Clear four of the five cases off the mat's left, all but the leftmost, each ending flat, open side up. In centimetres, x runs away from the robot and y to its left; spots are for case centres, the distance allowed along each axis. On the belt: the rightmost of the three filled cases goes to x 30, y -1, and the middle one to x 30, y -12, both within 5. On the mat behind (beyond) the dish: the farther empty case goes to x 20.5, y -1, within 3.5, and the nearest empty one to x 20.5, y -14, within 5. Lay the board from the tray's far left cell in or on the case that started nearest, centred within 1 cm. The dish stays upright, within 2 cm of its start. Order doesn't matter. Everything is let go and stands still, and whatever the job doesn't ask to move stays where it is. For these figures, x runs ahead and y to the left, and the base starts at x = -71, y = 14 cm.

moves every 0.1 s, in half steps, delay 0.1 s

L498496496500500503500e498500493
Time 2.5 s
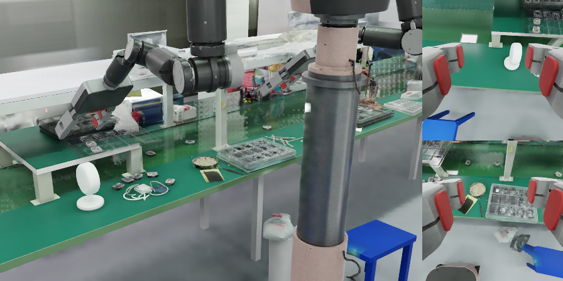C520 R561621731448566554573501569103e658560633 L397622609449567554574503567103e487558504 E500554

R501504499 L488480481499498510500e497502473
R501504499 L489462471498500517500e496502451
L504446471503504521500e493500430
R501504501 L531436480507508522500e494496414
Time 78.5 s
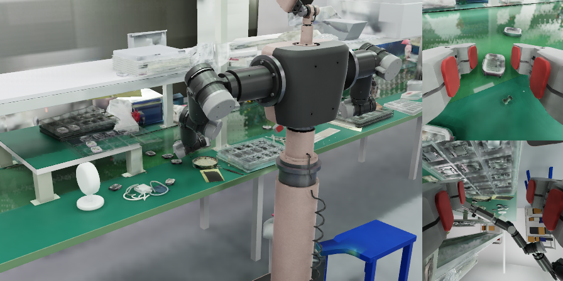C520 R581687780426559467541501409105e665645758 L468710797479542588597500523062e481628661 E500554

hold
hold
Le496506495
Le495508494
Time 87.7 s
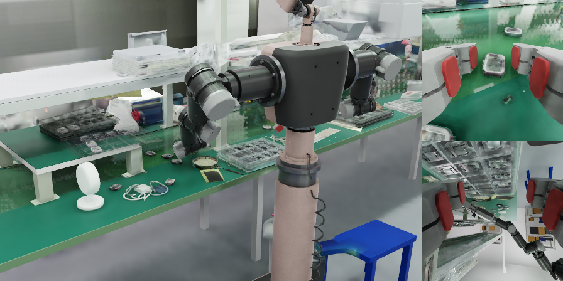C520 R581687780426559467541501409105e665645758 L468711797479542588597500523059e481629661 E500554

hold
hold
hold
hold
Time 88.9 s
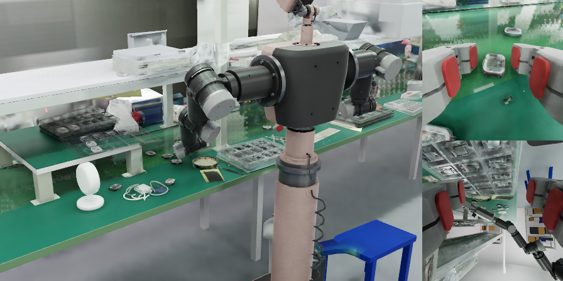C520 R581687780426559467541501409105e665645758 L468711797479542588597500523062e481629661 E500554

hold
hold
L500500500500500500505
hold
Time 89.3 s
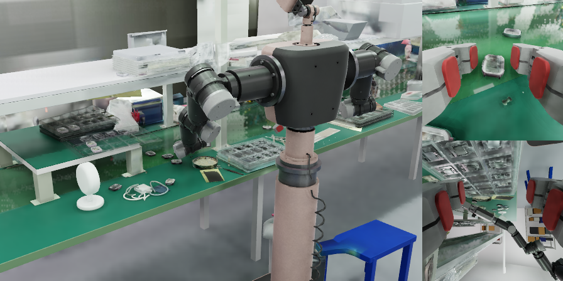C520 R581687780426559467541501409105e665645758 L468710798479542588597500523062e481629661 E500554

hold
hold
hold
hold
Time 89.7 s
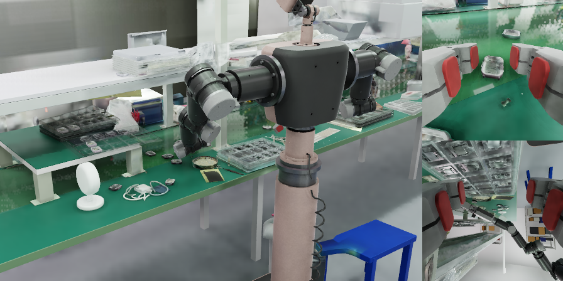C520 R581687780426559467541501409105e665645758 L469710798479542588597500523062e481629661 E500554

hold
hold
hold
hold
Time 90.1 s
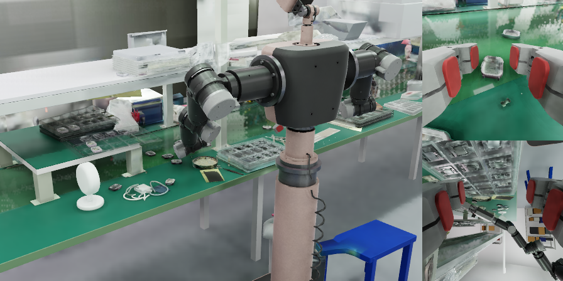C520 R581687780426559467541501409105e665645758 L469710798479542588597500523062e481629661 E500554

hold
hold
hold
L500502500500500500505
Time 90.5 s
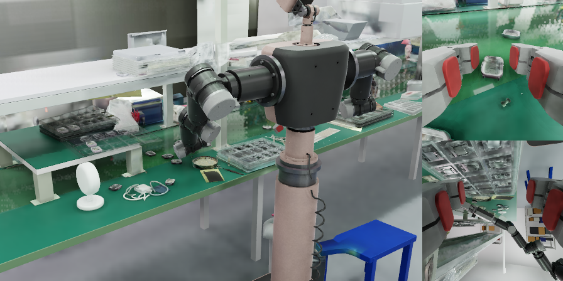C520 R581687780426559467541501409105e665645758 L469710798479542588597500523060e481629661 E500554

hold
hold
hold
hold
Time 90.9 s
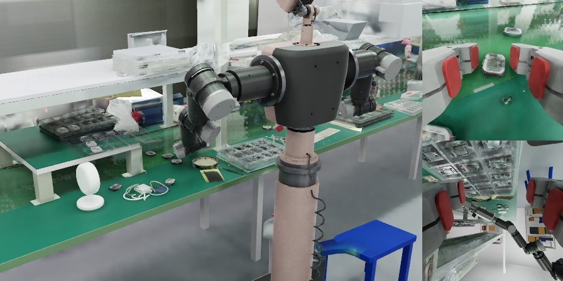C520 R581687780426559467541501409105e665645758 L468711797479542588597500523062e481629661 E500554

hold
hold
hold
hold
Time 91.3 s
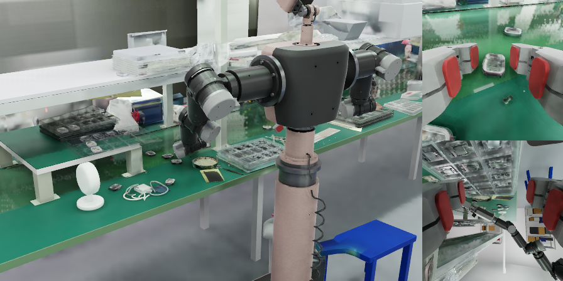C520 R581687780426559467541501409105e665645758 L468711797479542588597500523060e481629661 E500554

hold
hold
hold
hold
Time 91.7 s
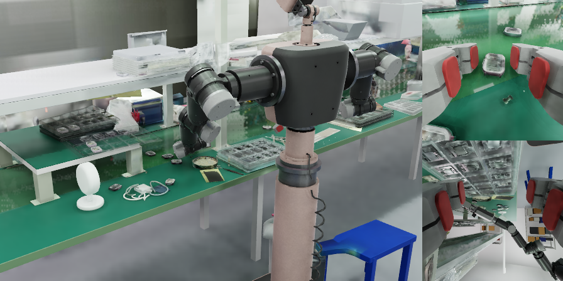C520 R581687780426559467541501409105e665645758 L468711797479542588597500523058e481629661 E500554

hold
hold
hold
hold
